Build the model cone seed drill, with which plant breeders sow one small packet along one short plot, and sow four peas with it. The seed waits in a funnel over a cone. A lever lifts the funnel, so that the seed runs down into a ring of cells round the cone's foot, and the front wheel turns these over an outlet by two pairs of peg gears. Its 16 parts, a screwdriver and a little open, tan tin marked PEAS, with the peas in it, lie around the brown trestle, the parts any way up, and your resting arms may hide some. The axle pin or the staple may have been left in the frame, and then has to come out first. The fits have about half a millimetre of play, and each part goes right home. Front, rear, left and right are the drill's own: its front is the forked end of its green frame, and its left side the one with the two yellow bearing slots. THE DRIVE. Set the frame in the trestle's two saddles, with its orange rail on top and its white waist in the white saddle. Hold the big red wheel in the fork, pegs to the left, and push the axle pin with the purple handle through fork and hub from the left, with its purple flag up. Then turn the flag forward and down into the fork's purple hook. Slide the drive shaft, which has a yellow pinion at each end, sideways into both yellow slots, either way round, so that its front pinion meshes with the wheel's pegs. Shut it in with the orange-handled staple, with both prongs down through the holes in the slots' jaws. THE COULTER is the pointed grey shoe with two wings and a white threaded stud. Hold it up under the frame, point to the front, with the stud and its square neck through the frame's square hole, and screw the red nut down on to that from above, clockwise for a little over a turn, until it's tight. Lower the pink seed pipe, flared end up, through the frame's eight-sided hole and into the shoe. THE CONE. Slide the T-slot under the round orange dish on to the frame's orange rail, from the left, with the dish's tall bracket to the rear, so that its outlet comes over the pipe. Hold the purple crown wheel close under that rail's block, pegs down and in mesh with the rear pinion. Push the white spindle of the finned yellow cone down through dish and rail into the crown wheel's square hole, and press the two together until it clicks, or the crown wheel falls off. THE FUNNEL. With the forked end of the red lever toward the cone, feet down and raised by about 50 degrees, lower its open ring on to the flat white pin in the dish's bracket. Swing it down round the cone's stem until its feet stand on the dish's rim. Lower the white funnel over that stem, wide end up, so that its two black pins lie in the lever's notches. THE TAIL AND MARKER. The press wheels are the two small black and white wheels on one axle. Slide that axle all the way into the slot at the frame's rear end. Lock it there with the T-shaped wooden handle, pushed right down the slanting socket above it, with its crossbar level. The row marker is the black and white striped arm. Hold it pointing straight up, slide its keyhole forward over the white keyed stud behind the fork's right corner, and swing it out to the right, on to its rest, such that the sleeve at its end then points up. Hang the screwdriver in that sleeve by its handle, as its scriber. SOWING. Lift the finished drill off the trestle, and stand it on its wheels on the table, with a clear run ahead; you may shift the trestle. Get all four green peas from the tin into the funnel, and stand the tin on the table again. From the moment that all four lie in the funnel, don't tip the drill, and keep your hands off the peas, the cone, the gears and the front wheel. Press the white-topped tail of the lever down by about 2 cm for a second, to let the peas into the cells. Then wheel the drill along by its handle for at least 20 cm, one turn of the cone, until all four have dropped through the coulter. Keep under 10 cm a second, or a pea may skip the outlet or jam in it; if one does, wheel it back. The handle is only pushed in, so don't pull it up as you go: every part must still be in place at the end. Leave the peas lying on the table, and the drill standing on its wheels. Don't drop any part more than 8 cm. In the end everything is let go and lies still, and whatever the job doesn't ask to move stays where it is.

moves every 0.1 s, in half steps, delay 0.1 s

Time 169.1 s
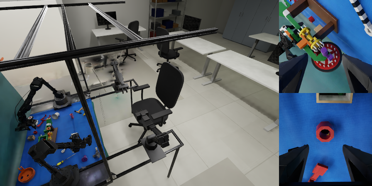C539 R240781450500600500404500471044 L353764407420547538513575435046

L558500512534486461500
L559502510532486460500
L559502510531486462500
L561500511530484459500
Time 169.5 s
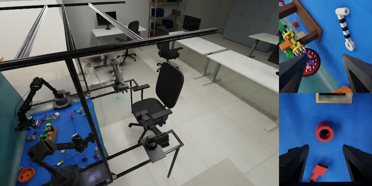C539 R240781450500600500404500471044 L360766406426555539532579448046

L562500509530484459500
L565500508529482458500
L566500505526482459500
L567500503526480459500
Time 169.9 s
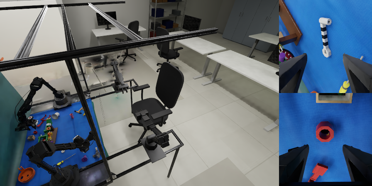C539 R240781450500600500404500471044 L368768404434564539553577464046

L567498503526480459500
L570498502524480458500
L571496500522480457500
L574496497520478457500
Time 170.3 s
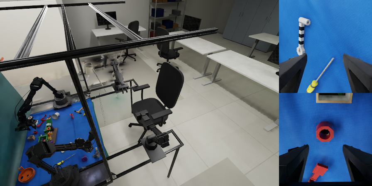C539 R240781450500600500404500471044 L377770401444574538574565483046

L574496497520478457500
L573494495518476458500
L574494493518476458500
L575492491516476457500
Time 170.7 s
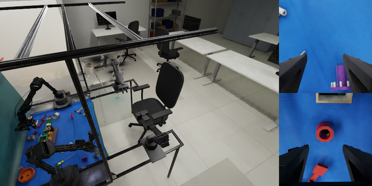C539 R240781450500600500404500471044 L385772398454581537586551498046

L578490490513474458500
L577488487512474457500
L578488486512474457500
L579488482511474459500
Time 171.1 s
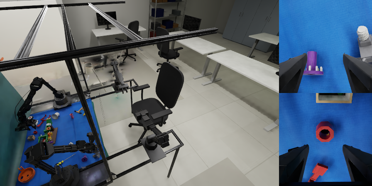C539 R240781450500600500404500471044 L395773393465587534594531516046

L577486483508474460500
L558484494507484470500
L551484500506488474500
L550486502506486474500
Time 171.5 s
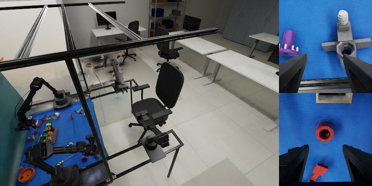C539 R240781450500600500404500471044 L403774388475592531594515530046

L553486501507486472500
L552484502506488474500
L544484505506492478500
L533488509505494485500
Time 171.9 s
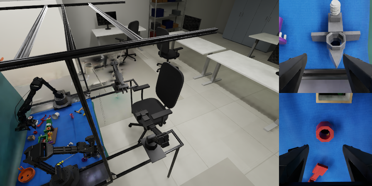C539 R240781450500600500404500471044 L408775385482594530592505539046

L524494514505496489500
L520498514504498491500
L516502514503498493500
L511506514
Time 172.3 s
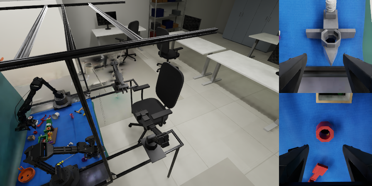C539 R240781450500600500404500471044 L409776385485594530592502540046

L509504513502498496500
L507500514
L509496513
L509494513
